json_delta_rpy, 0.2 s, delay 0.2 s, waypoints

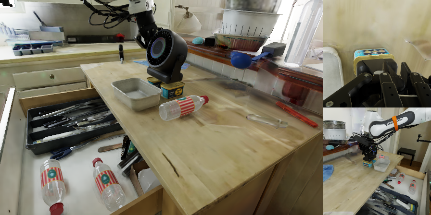R 753 -57 149, 24 -13 -96, 96 -15 25, 24. Camera 192 -631 312, 65 59 -47, 69 -72 4

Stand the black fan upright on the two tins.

{"arm": {"position": {"x": -1.1, "y": 0.2, "z": -3.1}, "rotation": {"roll": -0.7, "pitch": -0.3, "yaw": 0.2}, "grip": 0.00}}
